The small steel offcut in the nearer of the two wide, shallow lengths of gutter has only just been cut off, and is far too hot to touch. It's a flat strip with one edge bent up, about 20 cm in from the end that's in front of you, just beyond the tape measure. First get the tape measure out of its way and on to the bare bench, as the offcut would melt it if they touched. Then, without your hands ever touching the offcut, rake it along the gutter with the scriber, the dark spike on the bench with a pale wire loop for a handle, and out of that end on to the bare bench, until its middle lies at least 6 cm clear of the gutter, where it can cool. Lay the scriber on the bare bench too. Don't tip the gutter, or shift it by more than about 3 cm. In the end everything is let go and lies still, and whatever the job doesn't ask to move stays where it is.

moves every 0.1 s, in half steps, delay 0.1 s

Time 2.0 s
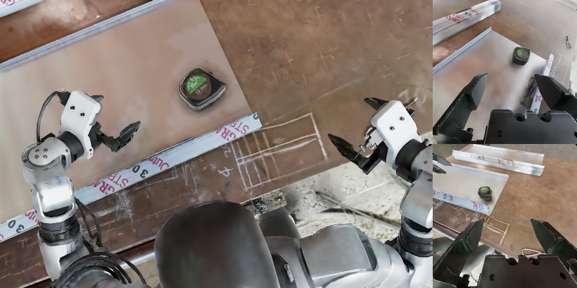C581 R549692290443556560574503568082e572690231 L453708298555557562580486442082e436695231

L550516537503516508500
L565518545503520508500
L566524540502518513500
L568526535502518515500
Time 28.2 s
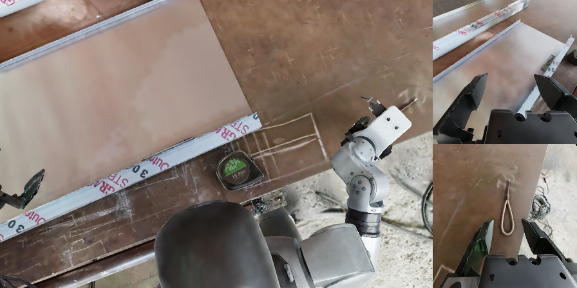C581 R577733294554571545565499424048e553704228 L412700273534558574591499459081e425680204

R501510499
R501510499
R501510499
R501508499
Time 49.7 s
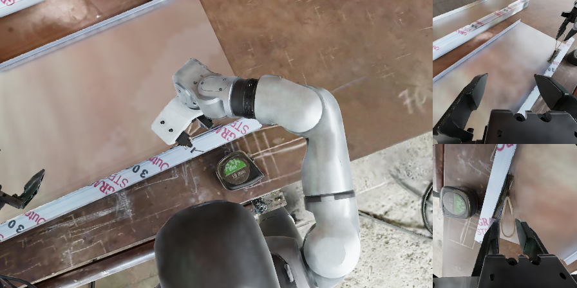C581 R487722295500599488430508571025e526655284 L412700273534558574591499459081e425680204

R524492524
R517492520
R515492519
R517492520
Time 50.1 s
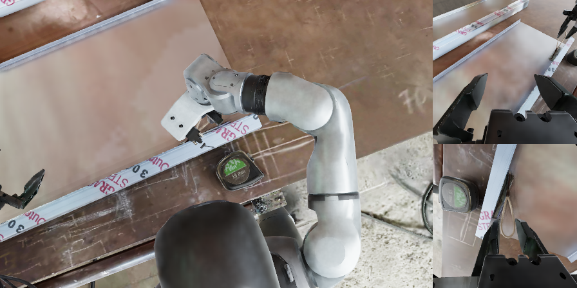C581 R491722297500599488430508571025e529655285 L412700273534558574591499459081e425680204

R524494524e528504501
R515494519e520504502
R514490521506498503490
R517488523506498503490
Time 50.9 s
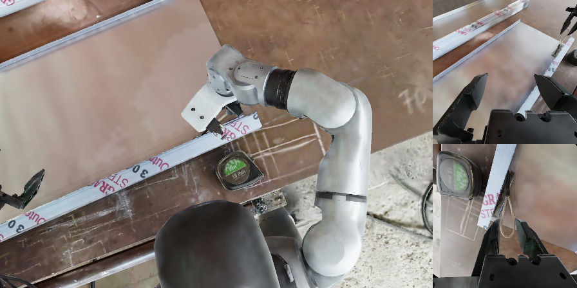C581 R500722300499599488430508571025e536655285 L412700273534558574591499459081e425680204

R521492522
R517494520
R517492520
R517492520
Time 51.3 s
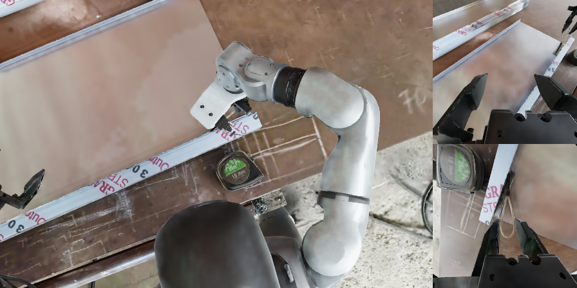C581 R504722302499599488429508570025e539655285 L412700273534558574591499459081e425680204

R515492519
R512492519
R512492519
R511492518
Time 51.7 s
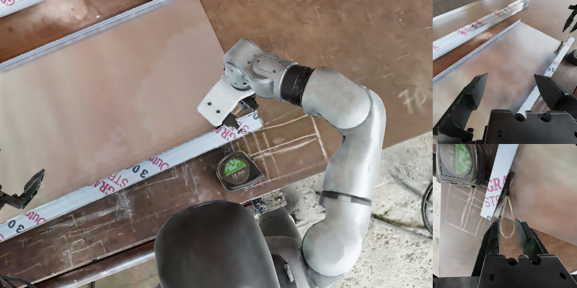C581 R506722303499599488429508570025e541655284 L412700273534558574591499459081e425680204

R508492518
R507492517
R508492518
R509492517
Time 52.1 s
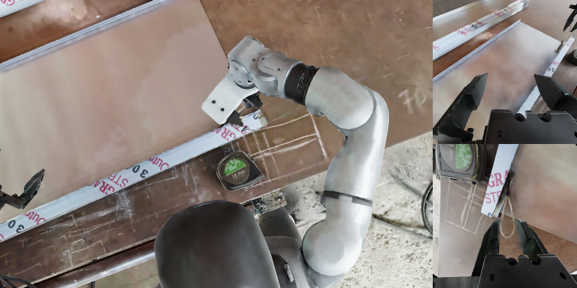C581 R508722304499599488429508570025e542655284 L412700273534558574591499459081e425680204

R507492517
R507492517
R507492517
R509492517
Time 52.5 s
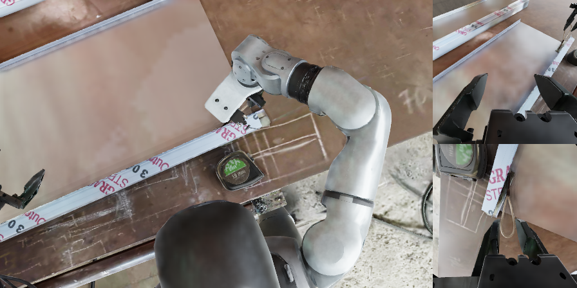C581 R509722304499599488429508570025e542655284 L412700273534558574591499459081e425680204

R509492517
R509494517
R507494517
R508492518
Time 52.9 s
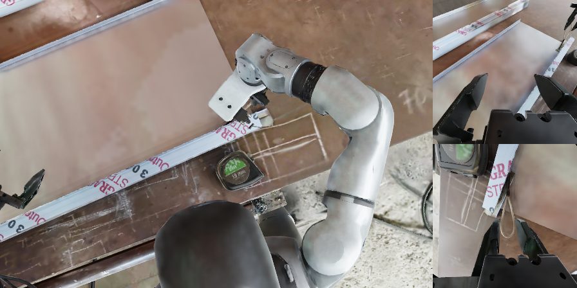C581 R511723305498599488429507570025e543655284 L412700273534558574591499459081e425680204

R508492518
R505492515
R502492513
R502492513
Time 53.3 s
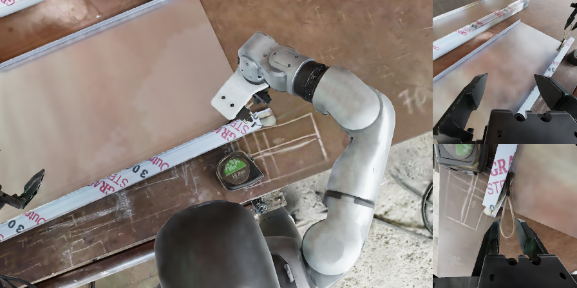C581 R512723306498599488429507570025e544655284 L412700273534558574591499459081e425680204

R501492511
R498492511
R498492511
R499492513
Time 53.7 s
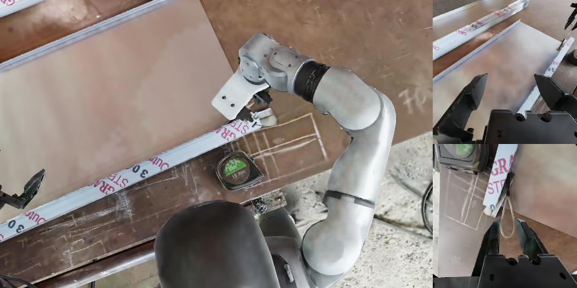C581 R512723306499599488429508570025e544655284 L412700273534558574591499459081e425680204

R499492513
R499492513
R499492513
R499492513
R499492513
R499492510
R498492509
R496494504
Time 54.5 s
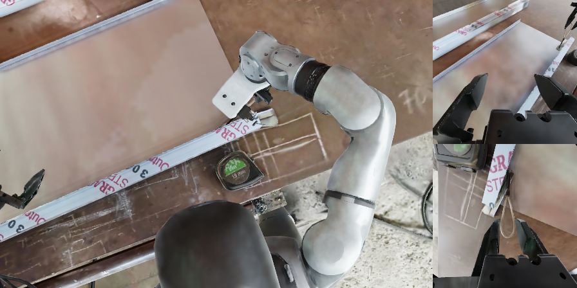C581 R512722307499599489430507571025e544655284 L412700273534558574591499459081e425680204

R496496504
R494496503
R496496504
R496496504
R494496503
R496496502
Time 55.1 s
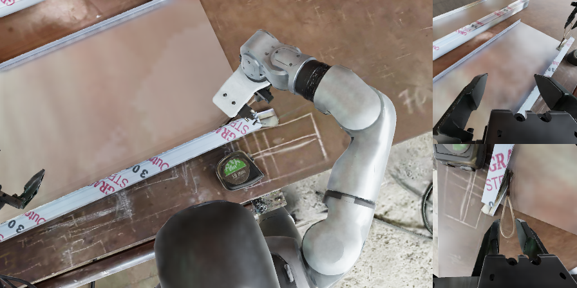C581 R513722307499599489430507571025e544655284 L412700273534558574591499459081e425680204

R496496502
R494496500
R496496502
R496496502
R494496503
R494496503
R505498507
R515500511
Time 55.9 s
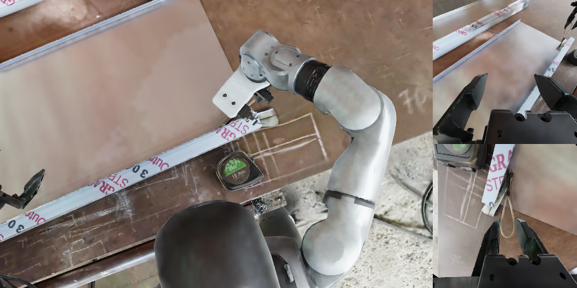C581 R513722307499599489430507571025e544655284 L412700273534558574591499459081e425680204

R523502513
R528502514
R526502513
R528500514
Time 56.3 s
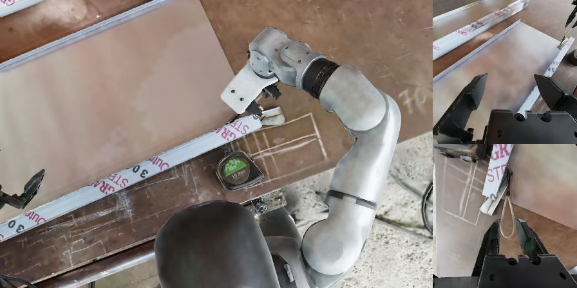C581 R516722309498599490430506571025e546655283 L412700273534558574591499459081e425680204

R530500514
R529500513
R529502510
R530502511
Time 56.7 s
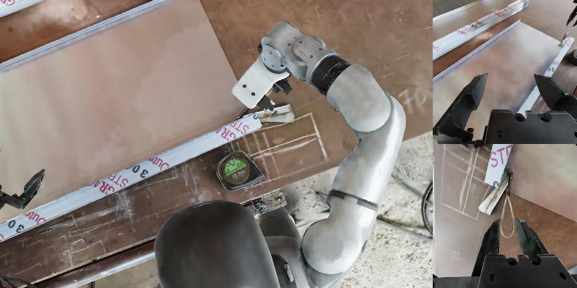C581 R521722311498599490429506571025e548656283 L412700273534558574591499459081e425680204

R530502511
R527500511
R526500510
R525500509
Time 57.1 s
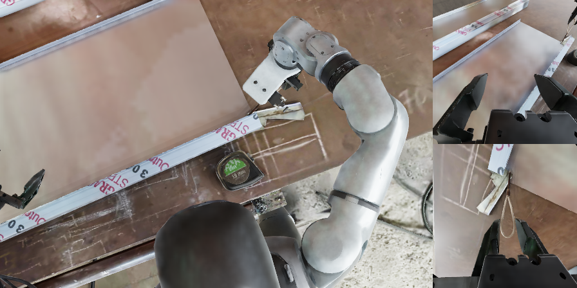C581 R526723313498599490429506571025e549657282 L412700273534558574591499459081e425680204

R523500507
R522502506
R519504506
R517504505
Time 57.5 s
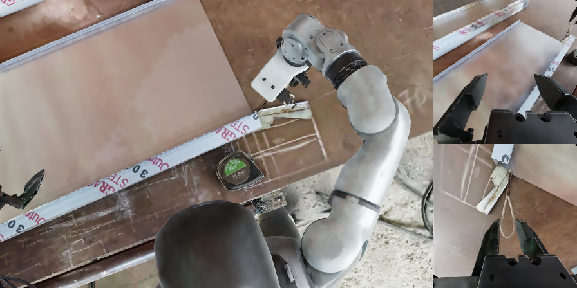C581 R529723314498599490429505570025e550657282 L412700273534558574591499459081e425680204

R517504505
R514504505
R514504505
R510502504
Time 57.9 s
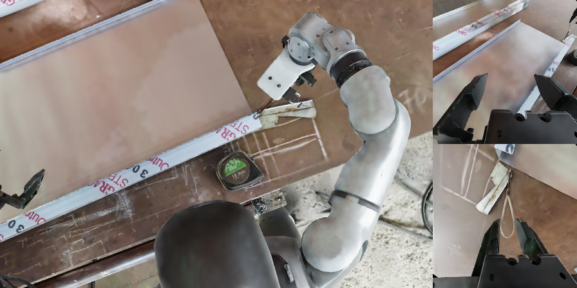C581 R532724315498599490429506571025e550658282 L412700273534558574591499459081e425680204

R509502502
R509502502
R509502502
R509502502
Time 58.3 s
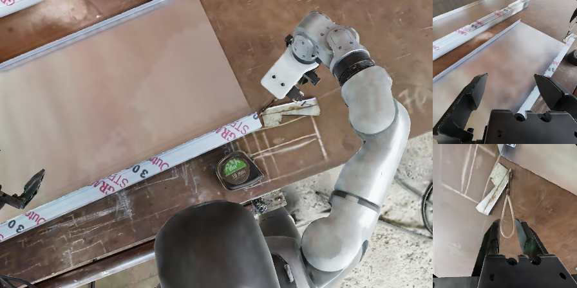C581 R533724316498599490429505570025e550659282 L412700273534558574591499459081e425680204

R509500502
R510502501
R510502501
R509502502
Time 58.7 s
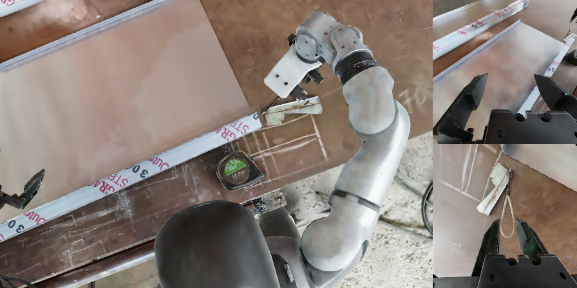C581 R535724316498599490429505570025e550659282 L412700273534558574591499459081e425680204

R510502504
R511502502
R509500502
R506500500
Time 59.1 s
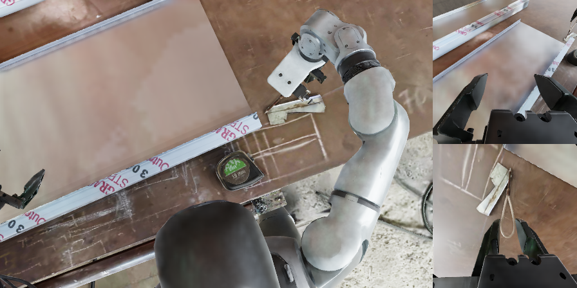C581 R536724317498600490429505570025e550660282 L412700273534558574591499459081e425680204

hold
hold
hold
R497486503499516507490
R492472509501530514490
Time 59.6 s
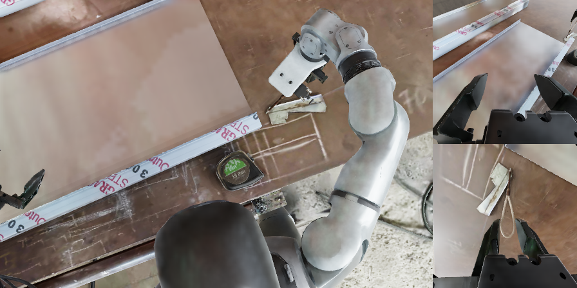C581 R537723317498599490430506571025e551659282 L412700273534558574591499459081e425680204

R485474514500540521490
R479484514501542523490
R480494517501544523490
R482502516500544521490
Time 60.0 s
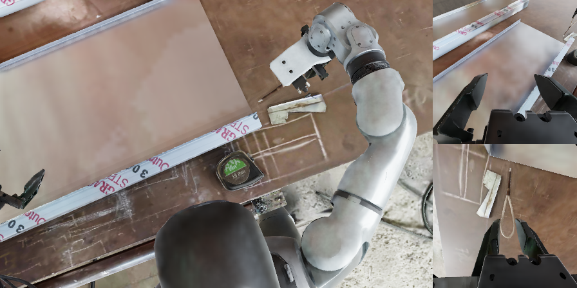C581 R536721318487599492447500585025e553659281 L412700273534558574591499459081e425680204

R482504516500544521490
R483502519501544523490
R481502518501544523490
R482504516501544523490
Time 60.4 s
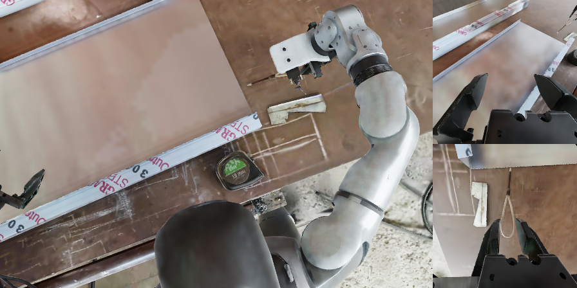C581 R534722321475597497471496595025e554660280 L412700273534558574591499459081e425680204

R484504518500544521490
R484502518500544521490
R484502518500544521490
R482502516501544523490
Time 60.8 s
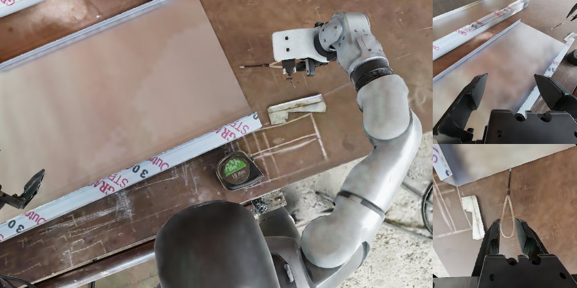C581 R532723324465593505497494600025e555661280 L412700273534558574591499459081e425680204

R484502518501544523490
R484502518500544521490
R484502518500542521490
R487502518500544521490
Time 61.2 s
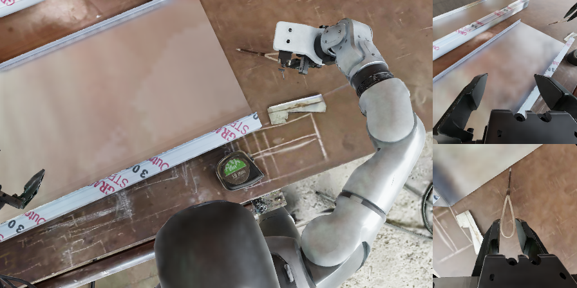C581 R529724327457589515523495597025e557662279 L412700273534558574591499459081e425680204

R485506519501542523490
R485508519501540523490e510524492
R484514518504532520490e507528493
R481516518508522518490
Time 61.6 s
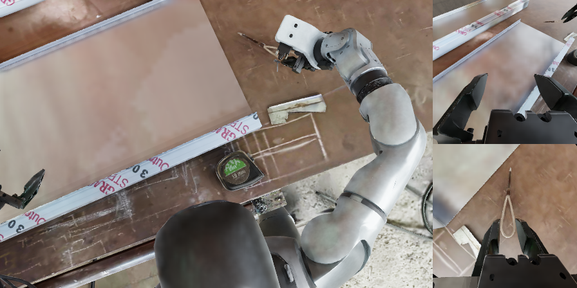C581 R528728329453584527549500587025e558665278 L412700273534558574591499459081e425680204

R481516521509518517490
R488508516508512512490
R491508516508510512490
R491516513508508512490
